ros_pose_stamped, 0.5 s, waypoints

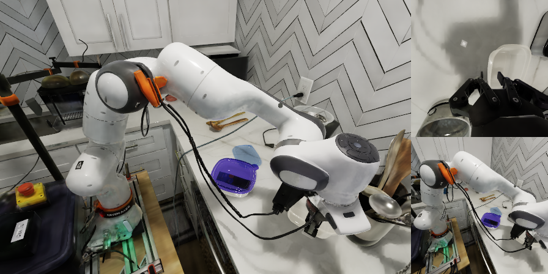R 514 -430 54, 16 8 -98, 90 39 18, 45. Camera 107 -560 593, 36 73 -58, 89 -46 -2
pose: {position: {x: 0.5137, y: -0.4303, z: 0.0540}, orientation: {x: 0.548, y: 0.831, z: 0.081, w: 0.046}}
gripper: {position: 0.0452}

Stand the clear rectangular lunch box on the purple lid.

pose: {position: {x: 0.5121, y: -0.4275, z: 0.0534}, orientation: {x: 0.548, y: 0.831, z: 0.081, w: 0.052}}
gripper: {position: 0.0458}
